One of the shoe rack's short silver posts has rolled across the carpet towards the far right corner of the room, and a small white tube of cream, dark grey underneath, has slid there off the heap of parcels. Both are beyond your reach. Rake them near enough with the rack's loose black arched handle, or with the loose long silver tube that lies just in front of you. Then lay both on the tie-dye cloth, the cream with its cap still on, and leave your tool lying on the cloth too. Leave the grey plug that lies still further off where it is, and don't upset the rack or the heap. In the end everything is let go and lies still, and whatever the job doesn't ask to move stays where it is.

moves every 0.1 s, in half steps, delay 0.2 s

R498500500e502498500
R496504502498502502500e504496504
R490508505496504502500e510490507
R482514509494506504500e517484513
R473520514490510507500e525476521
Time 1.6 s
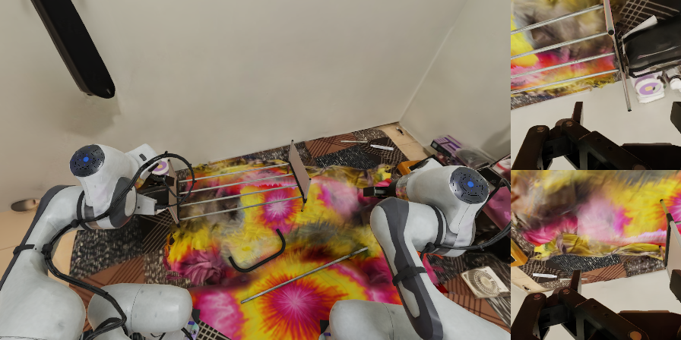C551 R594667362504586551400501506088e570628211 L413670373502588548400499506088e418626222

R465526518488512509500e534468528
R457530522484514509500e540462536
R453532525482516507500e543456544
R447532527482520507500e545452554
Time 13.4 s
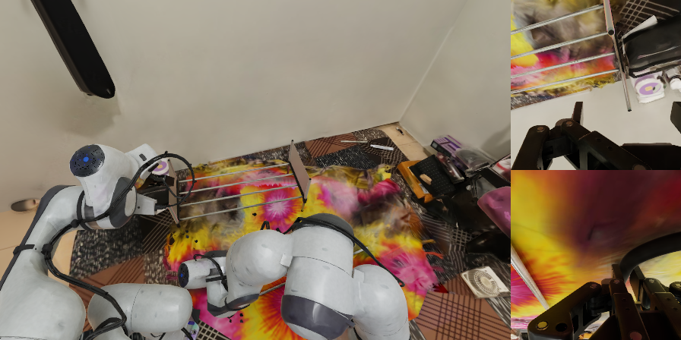C551 R492761335558575532452500588014e525618287 L413670373502588548400499506088e418626222

R510492499
R520480503
R530468506
R549448509
R563428510
R581408515
R597394520500500504490
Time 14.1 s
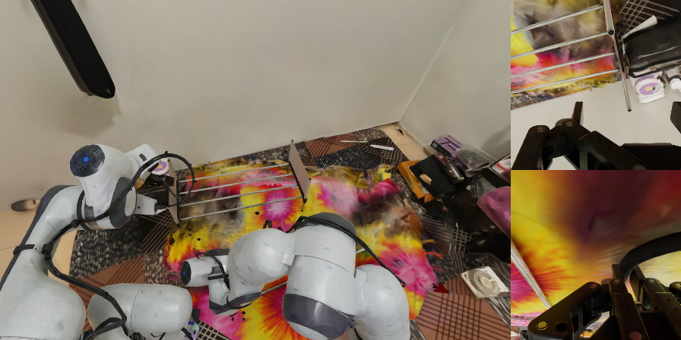C551 R495759336559575531453501588014e527616287 L413670373502588548400499506088e418626222

R620394527500500506490
R640398534500502508490
R656412535501502510490
R662426535501502510490
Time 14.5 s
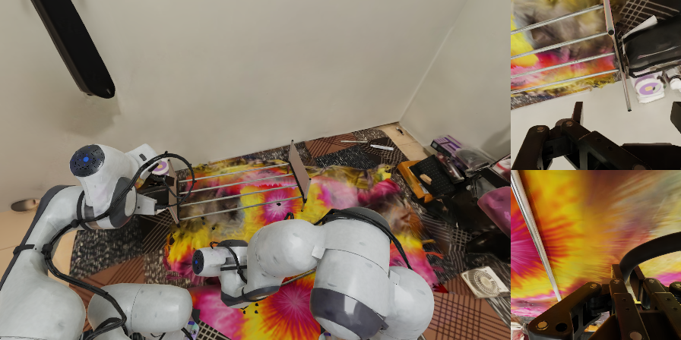C551 R507749339559576528454502589014e540609286 L413670373502588548400499506088e418626222

R662436535501502512490
R656444533501502516490
R652448535501502516490
R648448536501502518490
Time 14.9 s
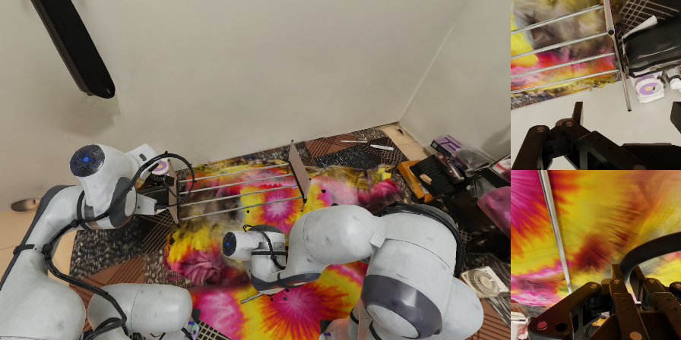C551 R531740346558577524458504590014e561602284 L413670373502588548400499506088e418626222

R647450542503500516490e687510435
R643452548503498516490e674520426
R639458556505494516490
R636460562505492514490
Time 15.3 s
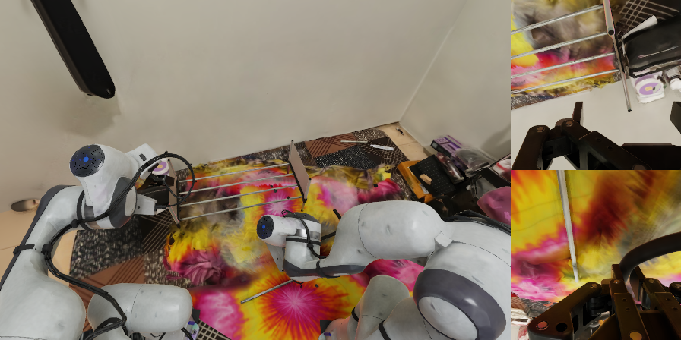C551 R554735352555581520460504591014e582600279 L413670373502588548400499506088e418626222

R630464575507488512490
R629468583507486510490
R626474593506484506490
R624476601508482504490
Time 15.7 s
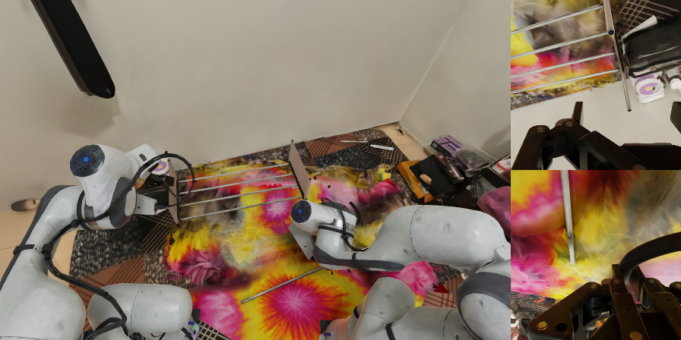C551 R574732361550584520456504590014e597603272 L413670373502588548400499506088e418626222

R621476617508478500490
R621480627510476497490
R624486635508474494490
R628490639507474490490
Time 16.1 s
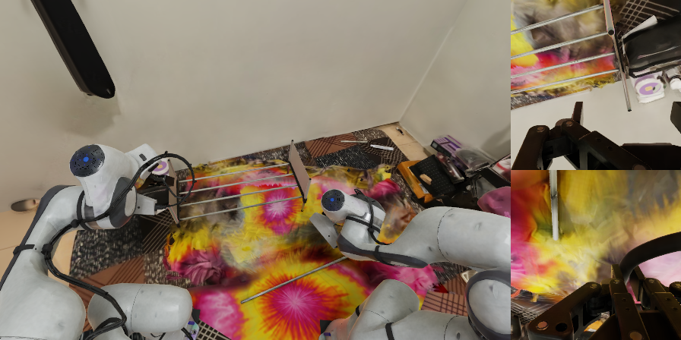C551 R591732373542587525447501585014e602604270 L413670373502588548400499506088e418626222

R630494643507474486490
R629496647505474482490
R627498647505476480490
R623500647503476478490
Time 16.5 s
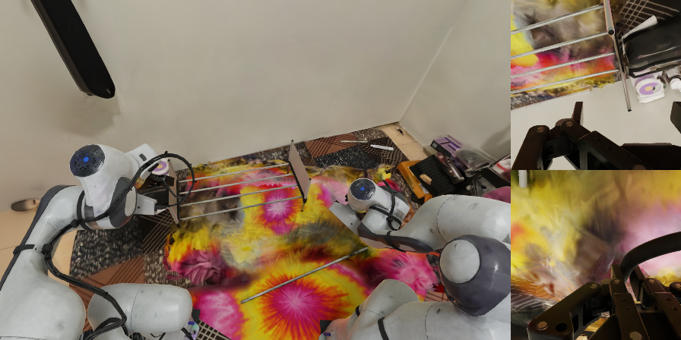C551 R607732389533589533437495577014e594603281 L413670373502588548400499506088e418626222

R593506613503482476490
R584522601499486482490
R556520571499490490490
R569510586500488496490
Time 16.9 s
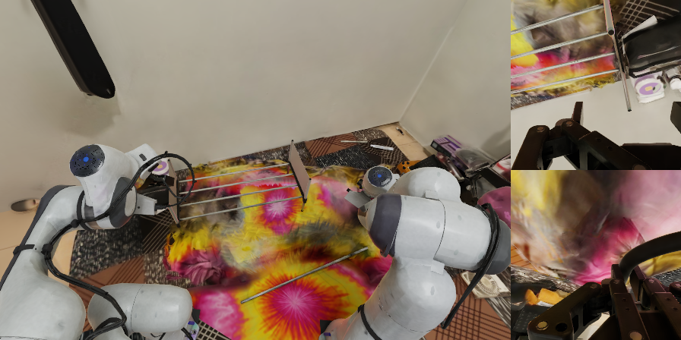C551 R623732407535586538429498570014e575605302 L413670373502588548400499506088e418626222

R582504601502488498490
R597506623504486498490
R606514634504488498490
R606524636502492498490
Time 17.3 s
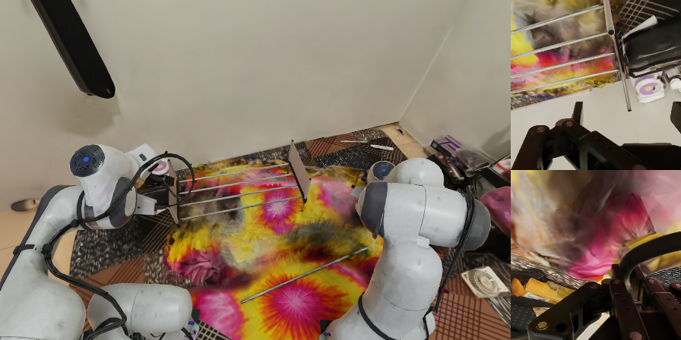C551 R632734417534585540425500566014e577611314 L413670373502588548400499506088e418626222

R596534635
R588536633500496500490
R580532632
R577528628502498500490
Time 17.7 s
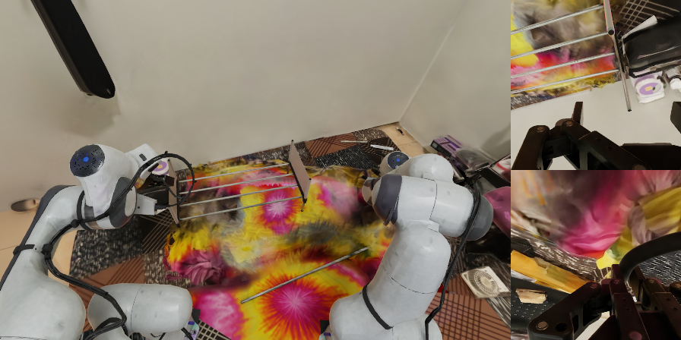C551 R648736434534584542421500562014e590619323 L413670373502588548400499506088e418626222

R577522620
R575520616502498500490
R572518608
R570516604
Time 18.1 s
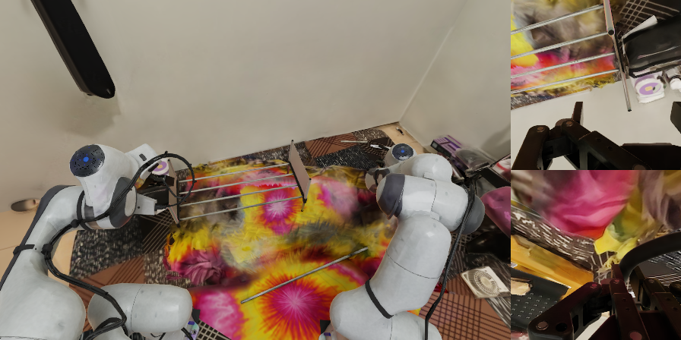C551 R659741449534584543420501560014e599631332 L413670373502588548400499506088e418626222

R568514598504500502490
R566512594
R559510587
R557510579504500504490
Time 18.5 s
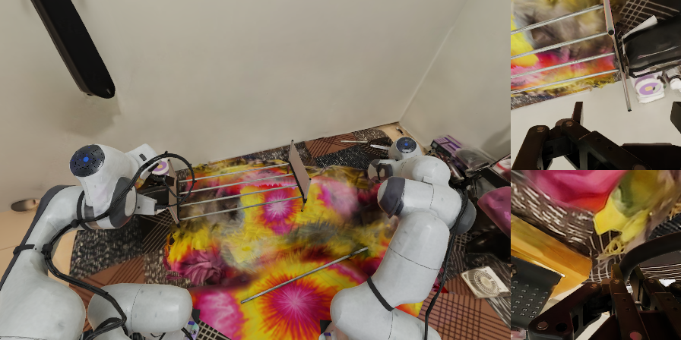C551 R668744461534583544419501559014e606643338 L413670373502588548400499506088e418626222

R548506567
R543502558
R537500546
R532496536
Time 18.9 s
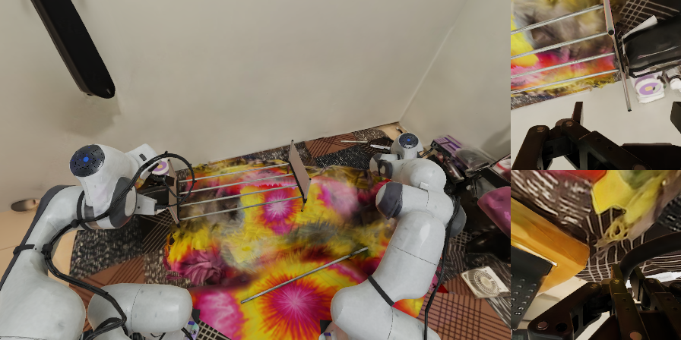C551 R674746470533583545419501558014e610655342 L413670373502588548400499506088e418626222

R526494529
R523492521
R519492515
R517490509
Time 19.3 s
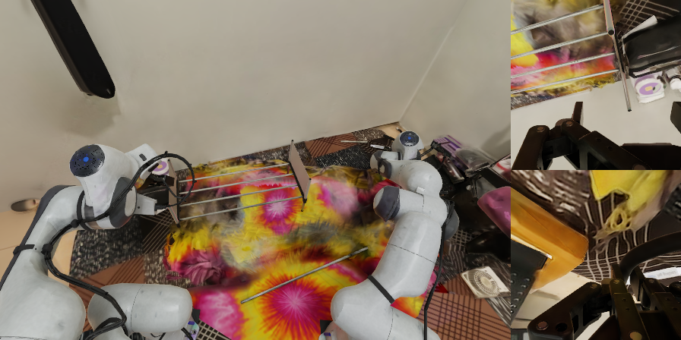C551 R677747475533583545419501558014e611662343 L413670373502588548400499506088e418626222

R514490507
R512490505
R512490503
R510492503
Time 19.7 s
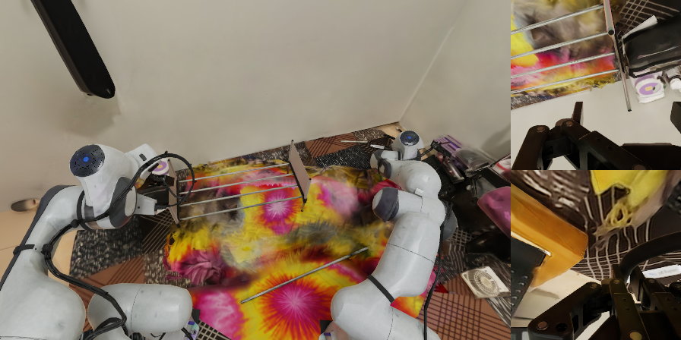C551 R678747476534583545419501558014e611664344 L413670373502588548400499506088e418626222

R510492503
R510492503
R512492503
R512492503
R512492501
R510492501
R510492501
R510492501
R510492501
R510492501
R510492503
R508494504
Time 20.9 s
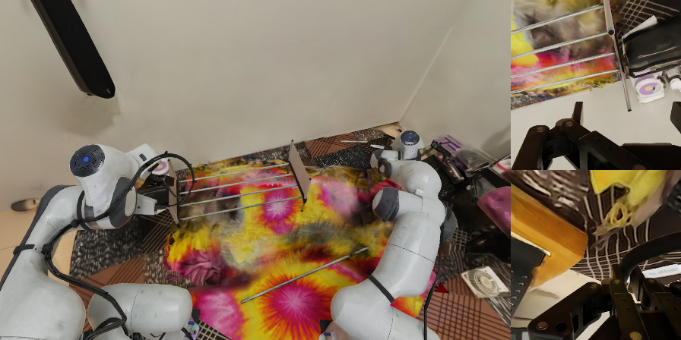C551 R678747476533583545419500558014e612665344 L413670373502588548400499506088e418626222

R504498504
hold
hold
hold
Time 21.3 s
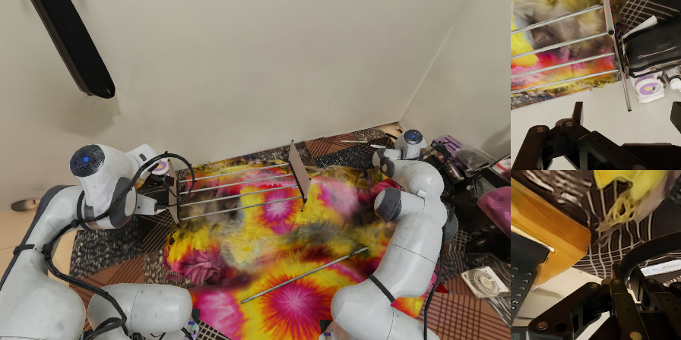C551 R679746476532583545419499559014e613665343 L413670373502588548400499506088e418626222

hold
hold
hold
hold
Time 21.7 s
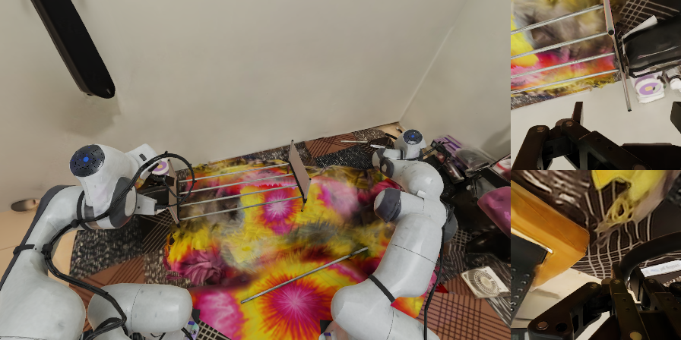C551 R679746476532583546419499559014e613666343 L413670373502588548400499506088e418626222

R500506500
R500512500
R500530500500502498490
R500544502500506498490
R500550504500506498490
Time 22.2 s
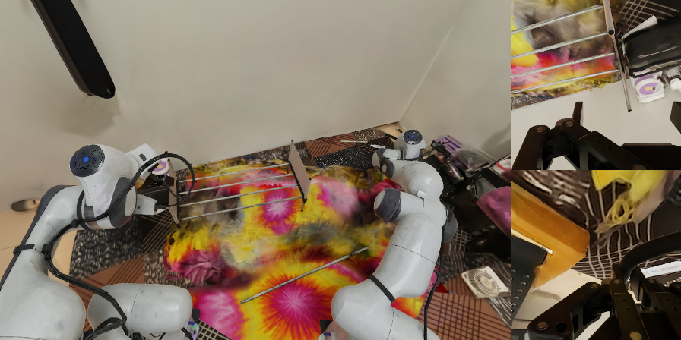C551 R679747476532583545419499559014e613667344 L413670373502588548400499506088e418626222

R502550506500506498490
R504540506502506496490
R506530506502506496490
R506516504502506496490
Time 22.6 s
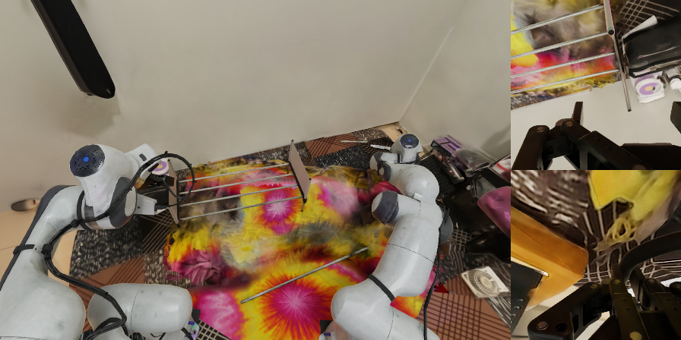C551 R678755476531584544419499559014e613671344 L413670373502588548400499506088e418626222

R504506504502506496490
R500502498502506496490
R498500494502506496490
R493500484
